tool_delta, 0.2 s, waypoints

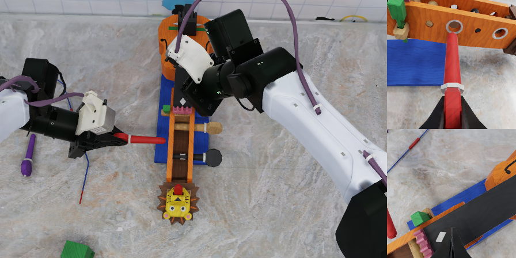R 1 672 437, -53 77 34, 53 -1 85, 0. L -126 744 367, 86 51 -1, -3 3 -100, 11. Camera 841, 2 88 47, 100 -2 0

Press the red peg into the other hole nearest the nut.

R493499504501497501500 L502504499499500498489
